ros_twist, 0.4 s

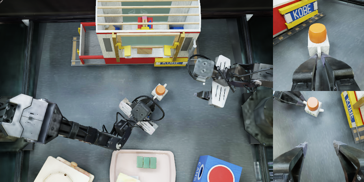R 86 -186 155, 13 50 -86, 97 -26 0, 47. L 73 -46 38, 70 -63 -33, -68 -73 -3, 6. Camera -147 20 976, 26 -1 -96, -2 -100 0

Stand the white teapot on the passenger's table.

right_twist: {linear: {x: -0.001, y: -0.058, z: 0.023}, angular: {x: 0.00, y: 0.00, z: 0.00}}
right_gripper: {position: 0.048}
left_twist: {linear: {x: 0.048, y: -0.021, z: 0.084}, angular: {x: -0.02, y: 0.00, z: 0.61}}
left_gripper: {position: 0.000}
